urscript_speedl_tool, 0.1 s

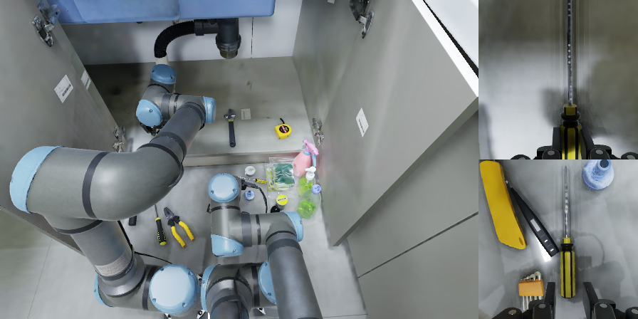R -36 925 360, 3 99 14, 97 0 -24, 28. L -316 868 670, -27 96 -2, 96 27 7, 19. Camera 1007, 0 84 55, 100 0 0

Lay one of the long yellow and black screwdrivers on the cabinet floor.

speedl(in_tool([0.000, 0.000, 0.000, 0.00, 0.00, 0.00]), a=5) # right
rq_move(173) # right
speedl(in_tool([0.000, 0.000, 0.000, 0.00, 0.00, 0.00]), a=5) # left
rq_move(245) # left
